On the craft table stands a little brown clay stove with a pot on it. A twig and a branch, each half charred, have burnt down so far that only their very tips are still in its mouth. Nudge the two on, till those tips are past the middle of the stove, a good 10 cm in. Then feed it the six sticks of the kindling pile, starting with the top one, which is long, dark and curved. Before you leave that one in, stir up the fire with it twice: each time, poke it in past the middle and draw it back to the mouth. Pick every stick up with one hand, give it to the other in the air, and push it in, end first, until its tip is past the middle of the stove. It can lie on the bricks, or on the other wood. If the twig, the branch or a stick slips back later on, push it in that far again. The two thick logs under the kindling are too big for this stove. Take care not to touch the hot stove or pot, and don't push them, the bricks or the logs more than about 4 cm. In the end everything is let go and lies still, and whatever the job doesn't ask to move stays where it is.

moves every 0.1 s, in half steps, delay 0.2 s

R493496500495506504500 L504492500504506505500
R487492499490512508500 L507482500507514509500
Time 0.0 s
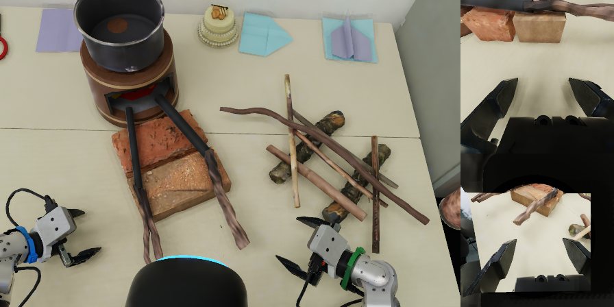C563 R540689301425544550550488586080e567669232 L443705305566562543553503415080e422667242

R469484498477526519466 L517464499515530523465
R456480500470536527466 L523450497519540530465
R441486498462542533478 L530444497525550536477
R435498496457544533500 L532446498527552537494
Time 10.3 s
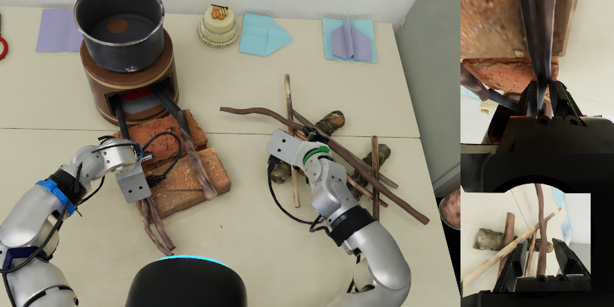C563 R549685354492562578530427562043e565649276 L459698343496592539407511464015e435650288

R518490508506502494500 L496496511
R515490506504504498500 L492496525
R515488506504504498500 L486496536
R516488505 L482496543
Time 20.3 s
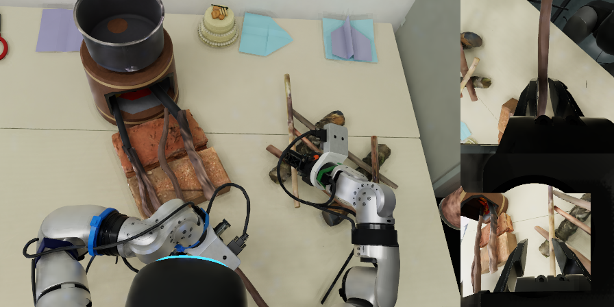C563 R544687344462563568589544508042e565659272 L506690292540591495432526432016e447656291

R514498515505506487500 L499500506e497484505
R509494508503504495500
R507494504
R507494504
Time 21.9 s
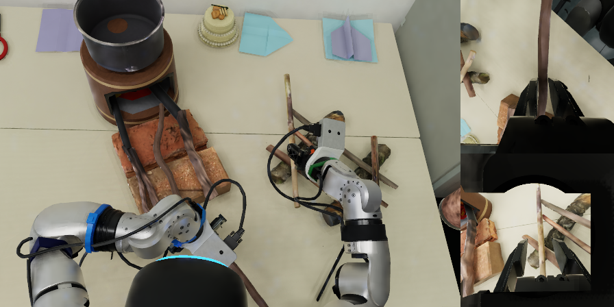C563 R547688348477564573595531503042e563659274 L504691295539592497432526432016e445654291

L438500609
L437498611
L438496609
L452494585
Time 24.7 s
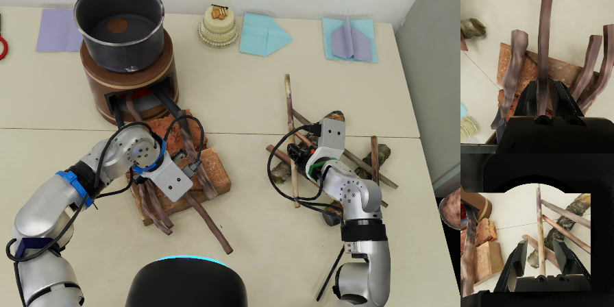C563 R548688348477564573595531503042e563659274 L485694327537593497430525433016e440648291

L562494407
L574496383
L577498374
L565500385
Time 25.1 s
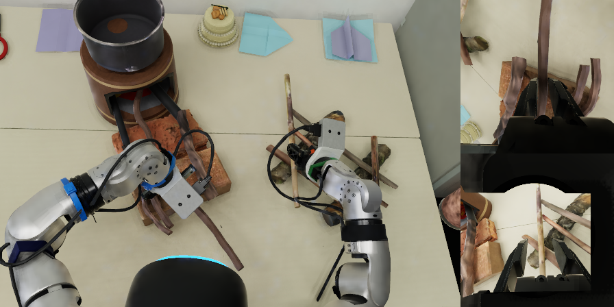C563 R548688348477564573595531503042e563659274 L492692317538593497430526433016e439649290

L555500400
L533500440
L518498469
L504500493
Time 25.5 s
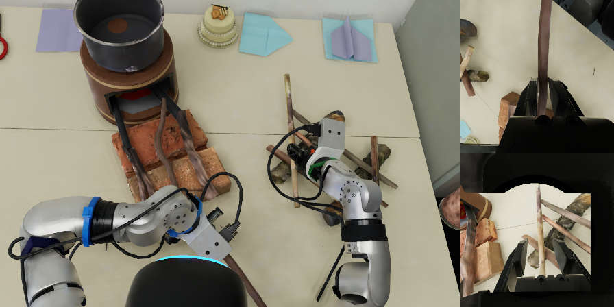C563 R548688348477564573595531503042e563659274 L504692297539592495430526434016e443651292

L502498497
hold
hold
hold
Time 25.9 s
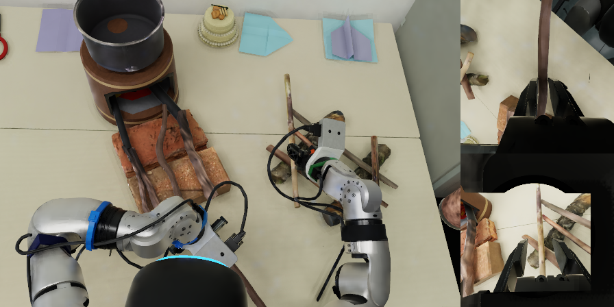C563 R548688348477564573595531503042e563659274 L505692294538592496431526433016e445651292

hold
hold
hold
hold
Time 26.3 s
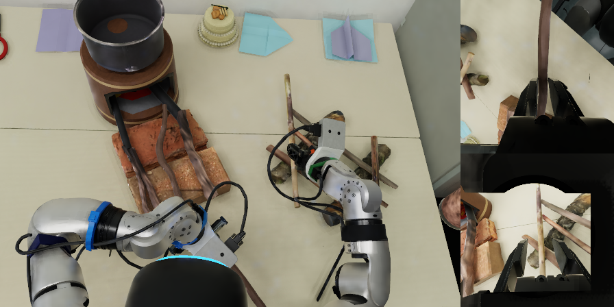C563 R548688348477564573595531503042e563659274 L505692294538592497431526433016e445651292

R499508506 L491500511499500502490
R496514511 L483502520498500503490
R494532526498498499500 L464502549497500505490
R490540536 L453502568496502507490
R493544535 L444500583495502504490
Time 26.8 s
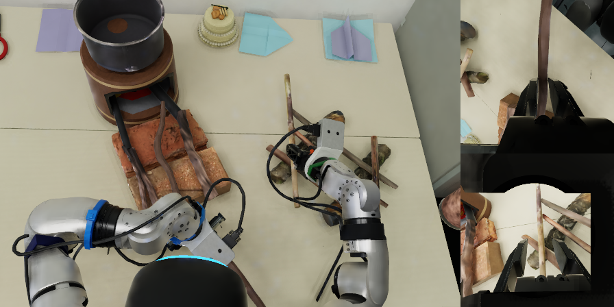C563 R547690349476564573595532503042e562660275 L503692297537593497430525433016e443651292

R497540528 L444500590
R499526518 L446498591
R501512510 L447498590
R500504504500498496460 L454500577
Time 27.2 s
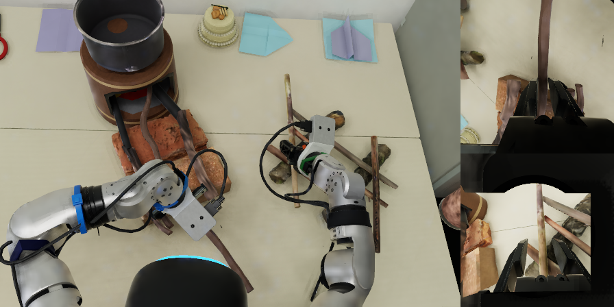C563 R545696355475565572595532503042e558659280 L493693312533594496429522433016e439648290

R495500504502498497460 L462502568500500496490
R495498504502498497472 L476506544501500494490
R495498504501498498489 L484508530503500495490
R496498502501498498489 L493506517505498496490
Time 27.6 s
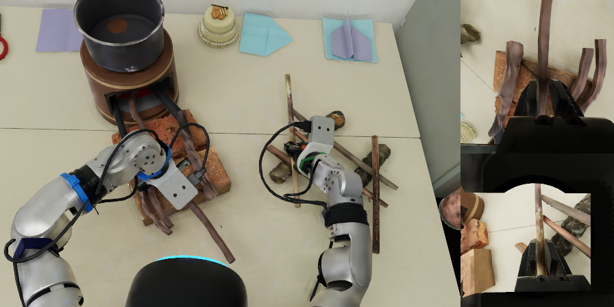C563 R546697355476565572595531503012e557659280 L486694323534594495429522433016e440648291

R496496502501500498489 L498504508
R496480500502498501490 L497502505502496497518
R494466499501498503490 L497502505499496497518
R473450482496490519490 L496502502499496497515
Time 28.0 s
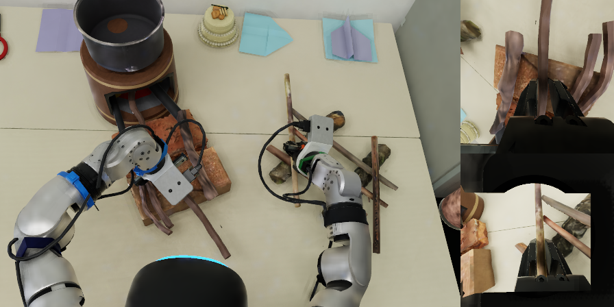C563 R545697355477565572595530504012e557659281 L485695326535594496428525435017e441649291

R456436469493482531490
R428440448491472546490 L498494499e497486501
R409450434488466556490 L500486500e496482502
R398460428488464563490 L495464497
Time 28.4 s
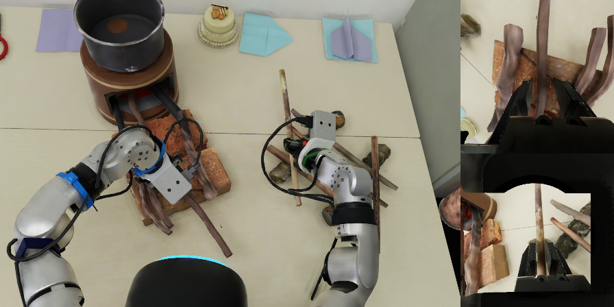C563 R541690352466564569592539508012e559658280 L484696327536593498430525434032e441648291

R401464428488464563490 L495442492503502499500
R422470443492470553490 L519422479515506495514
R439474457493476543490 L548412466525510489514
R468482476497486524490 L588422445535514484508
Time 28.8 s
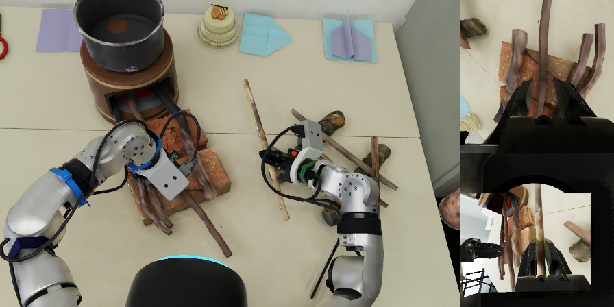C563 R526684341435552555571568520012e561660277 L483689327536593499430526434035e439644291

R484492488496494514490 L614434433544516480500
R494496494499498506490e492510502 L629456427549516480500
R496498495499498506490e492510502 L631466431552514479500
L623482445549512480500
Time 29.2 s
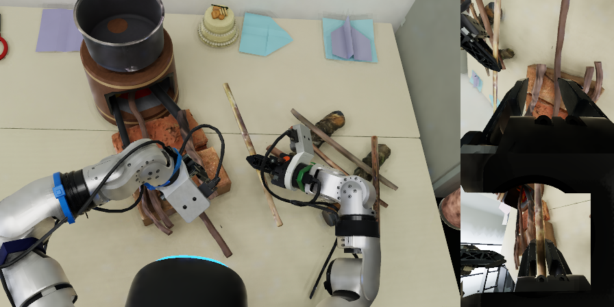C563 R520682337425544549560577524012e560661276 L498677317545588514428545447046e438640291

R504500498 L611494458548508482500
L577500480536502486500
L547502495526500492500
L518500508514496496500
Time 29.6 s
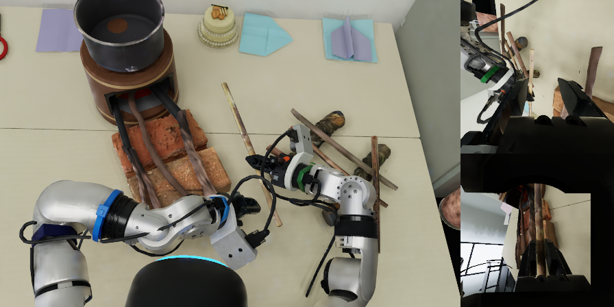C563 R520682337424543549559577524012e559662276 L521674305557577530429564470046e451641296

L509498508508498498500
L502496508
L501496505
L501496505
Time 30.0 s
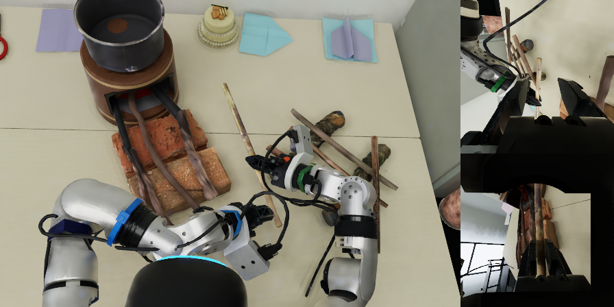C563 R520682337423542548558578524012e559662276 L525675304559573535431568475046e457641297

L501496505
L501496505
L502498504
hold
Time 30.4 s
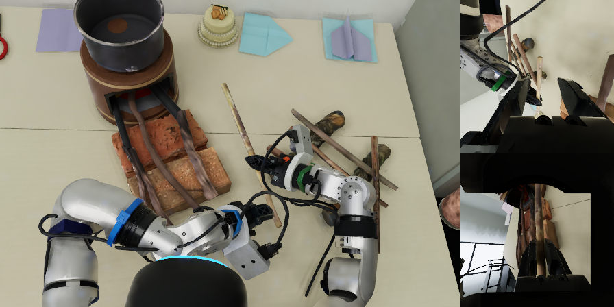C563 R520682337423542548558578524012e559662276 L525674305559573536431568475046e457641297

hold
hold
hold
L507508504
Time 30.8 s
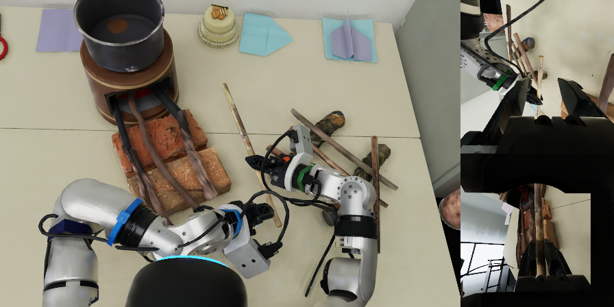C563 R520682337423542548558578524012e559662276 L525674305559572536431568476046e457642297

L514514508
L527530518500500500490
L533542527500500500490
L532544528499500502494
L524536526
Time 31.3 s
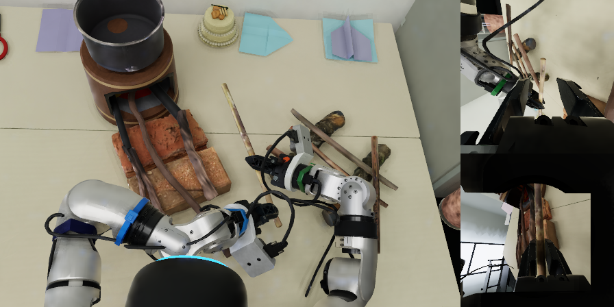C563 R520682337423542548558578524012e559662276 L529677307560572536431569477040e459643297

L514522515499498502464
L506512506498500499464
L501506503498500499477
L500502500498500499491
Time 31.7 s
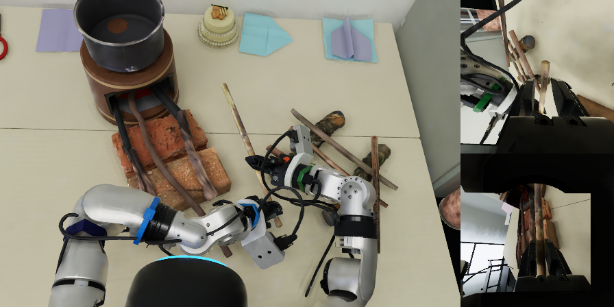C563 R520682337423542548558578524012e559662276 L533682311559572537431568476024e463646296

R500498500500500500514 L499502502498498499491
R500498500500500500514 L498502499498498499491
R498498499500500500512
hold
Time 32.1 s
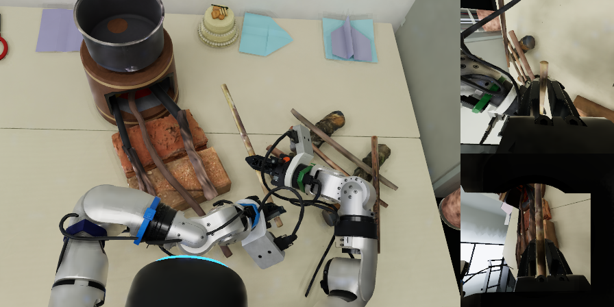C563 R520682337424543548558578524013e559662276 L533682311559572537431568477010e463646296

hold
hold
hold
hold
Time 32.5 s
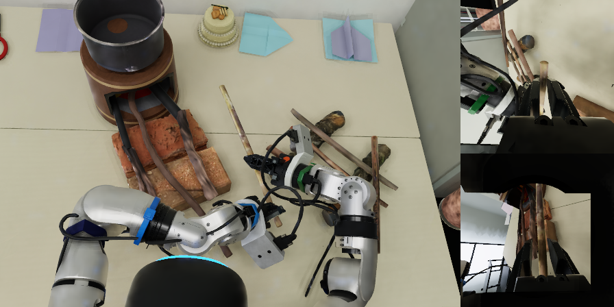C563 R520681337424542549558578524025e559662276 L533683311559572537431568476010e462646296

hold
R514494492500500500510 L482498499497498510491
R527488486500500500510 L465496496492496518491
R563484477501508491511 L432502481480490534491
R587482470502512485506 L411510466471486545491
R621490469503522472500 L410520460468482546491
R634498474504528465500 L418526461470482543491
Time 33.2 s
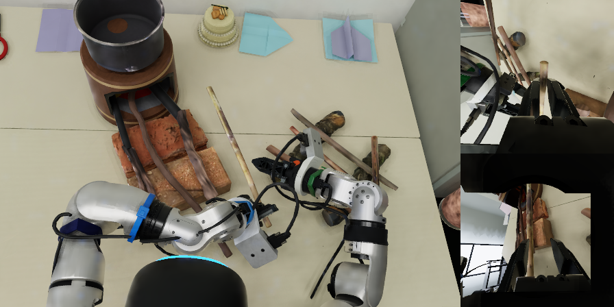C563 R527680334426545550561576521038e563661273 L525683310548581534424557469010e461643297

R646506477504532463500 L445522475479488527491
R651510480505532461500 L466514487488492516491
R657512486506534459500 L481510496495496509491
R659516487506534459500 L489508498496498507491
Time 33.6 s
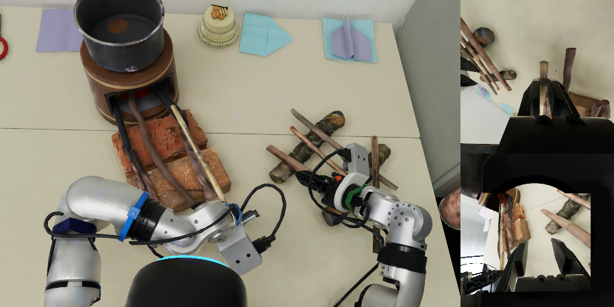C563 R550681328445558560578562511040e571657263 L514685304528593524418536455010e459639297

R656522492506534459500 L492506498
R655528494505536456500 L494504499
R622528498503530464500 L494504499
R596522499501524470500 L496504500
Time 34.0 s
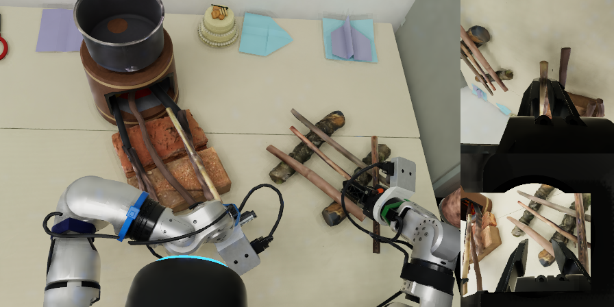C563 R575685326472566570590543496040e575652257 L512686304526594523418534454010e459639297

R558512497500514481500 L496502500
R533506499500508488500
R517502499500504496500
R514502496
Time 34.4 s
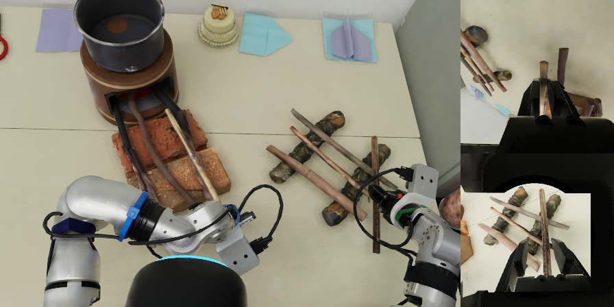C563 R588688326489568572594530486040e575652256 L512686303525594522417532454010e459639297

R514500496
R512500495
R511500497
R508498498
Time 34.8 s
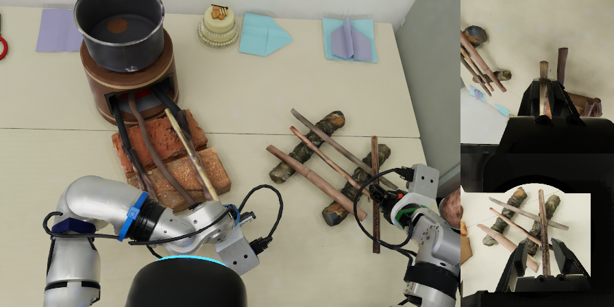C563 R589688326490568573595529486040e575652256 L512686303524594522417532454010e459639297

R505498499
hold
hold
hold
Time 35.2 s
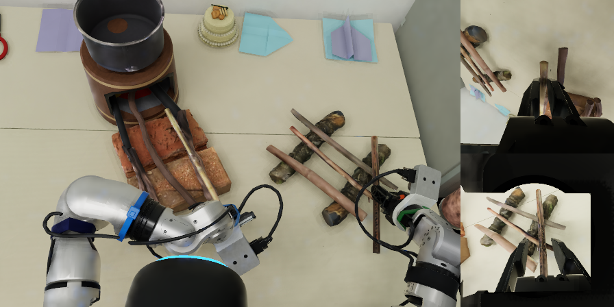C563 R590689326491568573595529485040e575652257 L512686303524594522417532454010e458639297

hold
R500508504 L488504500505504499491
R500516512499500497500 L474508501508508498491
R500532523499500495500 L452512511512514495491
R496548530497498494500 L439516517512520495491
R500548528494500494500 L438514542509518496491
R501544522494500494500 L450510561505516499491
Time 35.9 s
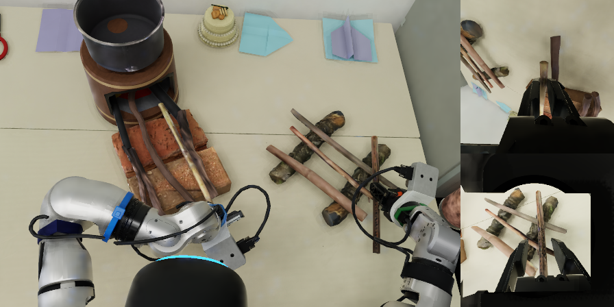C563 R590690328492568573595527485040e574653258 L507687305525593525417534457010e453639296

R503530511496500495500 L461506582503512499491
R498520503 L460504595501506498491
R497508501498498499460 L464504592
R495504501498498499460 L463502590
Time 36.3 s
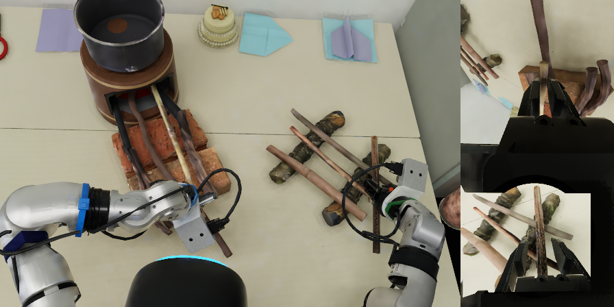C563 R590696332494569572596524485040e571655264 L495689317528592528413537466010e440638292

R495506501497498501474 L471506573
R495504501498498499485 L478512557
R496502500497500501485 L489518535
R496500500499498502485 L493524519
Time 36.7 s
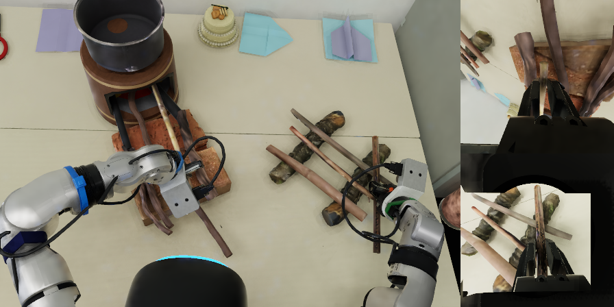C563 R590697332494569572596524485016e571655264 L489690332528592528413537467010e440638292

R493486500 L496518507
R488470500500498504490 L501510503
R456448507502490513490 L502504501499500497514
R426432515507484523490 L502504501498500499514
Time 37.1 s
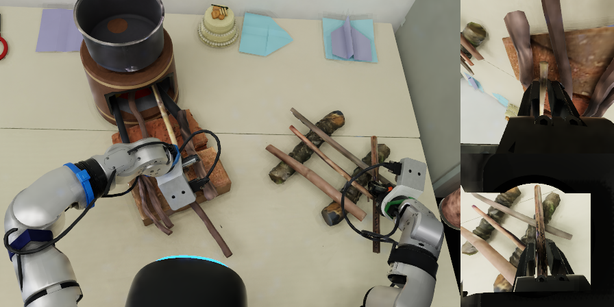C563 R589696332494570571596524485016e571655264 L488693335529592527413537467010e442640293

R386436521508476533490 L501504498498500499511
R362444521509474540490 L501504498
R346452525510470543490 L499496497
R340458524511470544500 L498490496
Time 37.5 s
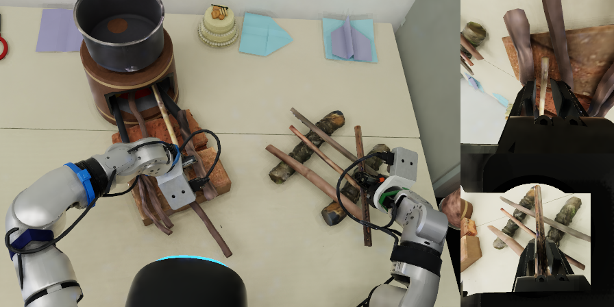C563 R576688334478567571593536494008e571654264 L488693336529592527413537467022e442640293

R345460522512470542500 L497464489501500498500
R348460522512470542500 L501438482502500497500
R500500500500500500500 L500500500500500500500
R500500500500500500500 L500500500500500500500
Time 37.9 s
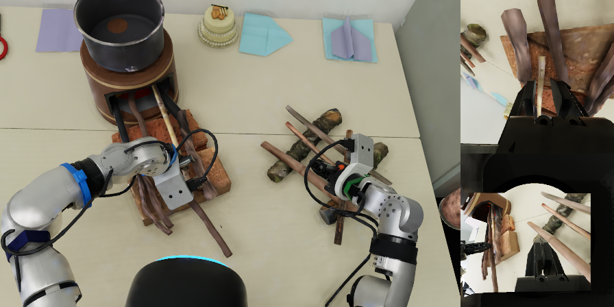C563 R549683339451554568580558512000e568659268 L486691335528592527413537466022e441639292

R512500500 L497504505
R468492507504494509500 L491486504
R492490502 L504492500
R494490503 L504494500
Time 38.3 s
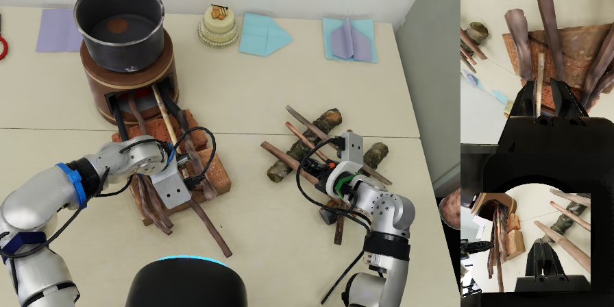C563 R547683339449554567579560513000e567660269 L485690335528592528414536465022e439638292

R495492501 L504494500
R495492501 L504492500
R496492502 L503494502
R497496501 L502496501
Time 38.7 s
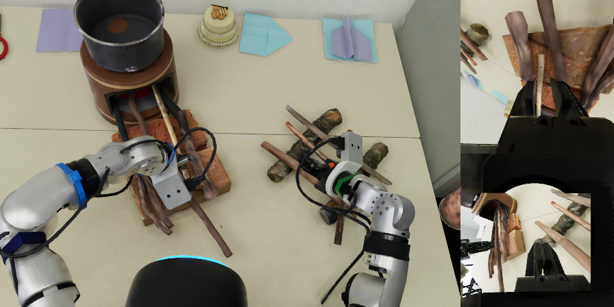C563 R547683339448553567579560514000e567660269 L485690335528592528414536465022e439638292

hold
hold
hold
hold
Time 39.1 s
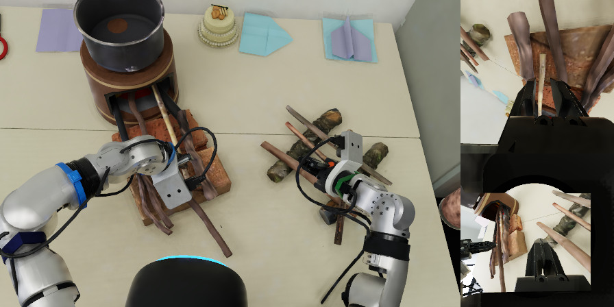C563 R546682339448552568579560514000e567660269 L486689335528592528413537466022e439638292

R517498491494504499540
R534494483490508497540
R571500458481518496532 L504486498
R601504443476526493512 L506472494
R614520437472530493500 L528450480505504499524
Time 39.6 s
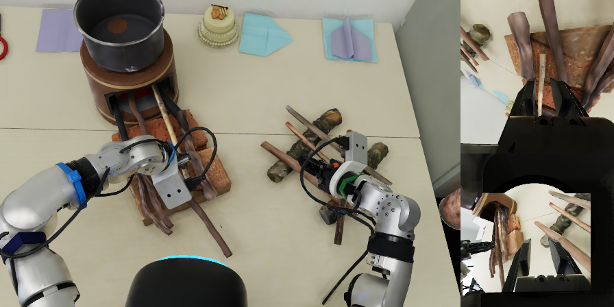C563 R550682337451555568580559510035e568659268 L486689335528592528414537466022e439637292

R612530443472528493500 L551438465509508496524
R587536459477524496500 L586442444516514493515
R567538470481518493500 L608452431519516491500
R534528483488510497500 L624470424521516489500
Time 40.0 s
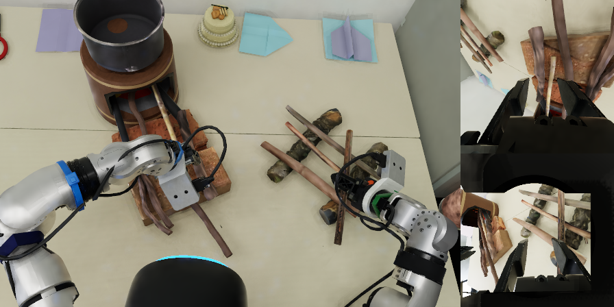C563 R568684328465567566582556488041e572655262 L492680331531590531413540471045e441634292

R521516489493506496500 L627478426523516488500
R510506494 L624492439525514489500
R508502498e506486494 L621502448525512489500
R505500499e506486494 L593512469520508493500e586526507
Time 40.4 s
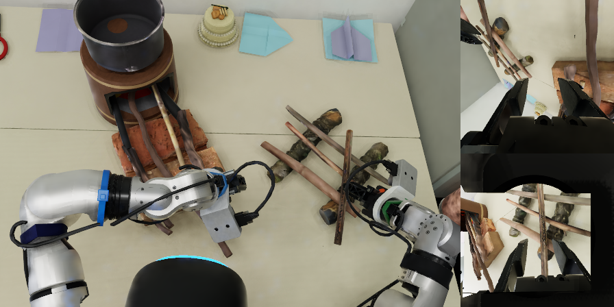C563 R574688325469571563582554480041e573653261 L514675317541584536413548486046e451633295

R504502498 L568510487517504494500e564526501
L532504505512498495500
R504498498 L513504505505498499500
L498506508
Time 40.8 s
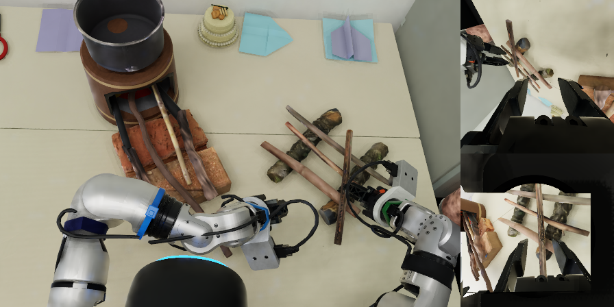C563 R574688325470572563582553479041e573652261 L531675310548578541415553499046e465636297

L498506503
L499506502
L499506502
L499504502
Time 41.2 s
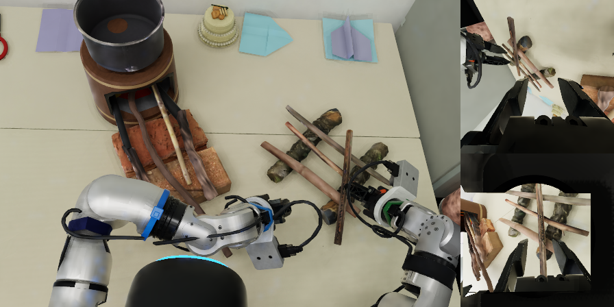C563 R574688325470571563582553479041e574652261 L532675310548577542415553499046e466637297

hold
hold
hold
R497508505498498499500
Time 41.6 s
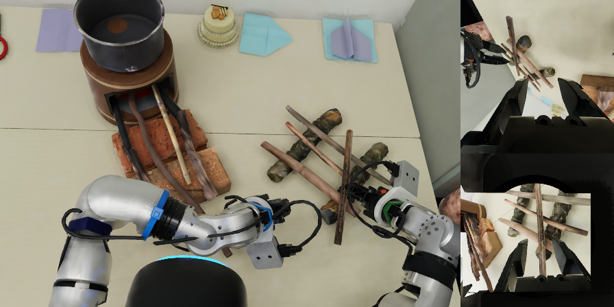C563 R574688325470572563582553479041e574652261 L532676311547577543415553498046e466637297

R494514510496498495500
R490532522495496492500
R485546529495496492500
R488548528497498494500
R494540522
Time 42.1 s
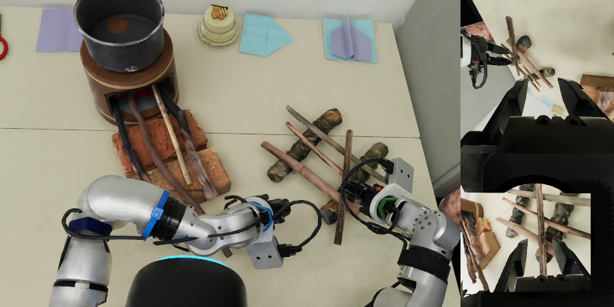C563 R573691327471573562584551480041e573653263 L532676311547577543415553498046e466637297

R497524512
R497516505
R497514498495498497460
R496514495494498499460
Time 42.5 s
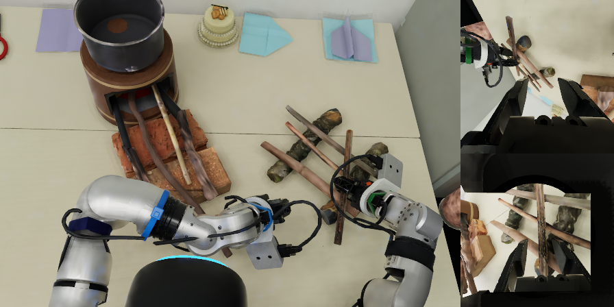C563 R572695331472573563584550480041e570654267 L532676311547577543415553499046e466637297

R495508497496498500472
R496502500498498499485
R496502500498498499485
R496502500498498499485
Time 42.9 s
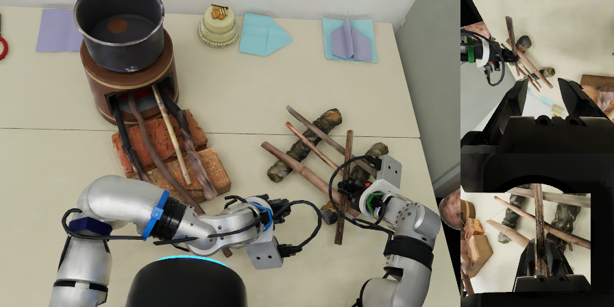C563 R572697331473574561585548479015e570654267 L532676311547577543415553499046e466637297

hold
R498500499
R498486499
R498472499
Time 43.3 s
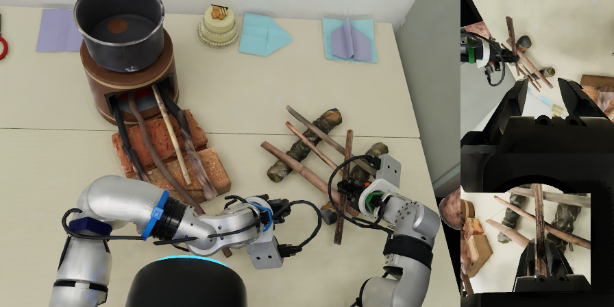C563 R572697331473575561585548479015e570654267 L532676311547577543415553499046e466637297

R482448503503496506490
R467428508509492512490
R424428515515482525490
R392438517518474532490
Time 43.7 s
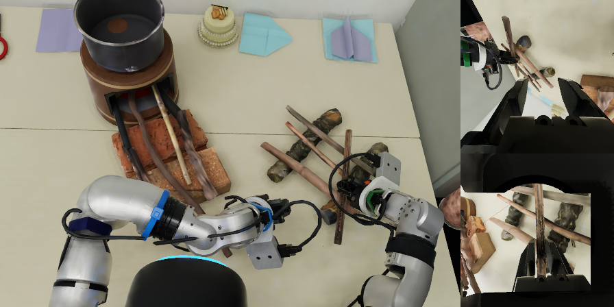C563 R570693330471575559585548480015e570653268 L532676311547577543415553499046e466637297

R362452521520466540490
R355462521522464541490
R378472518518470536490
R404472517519476530490
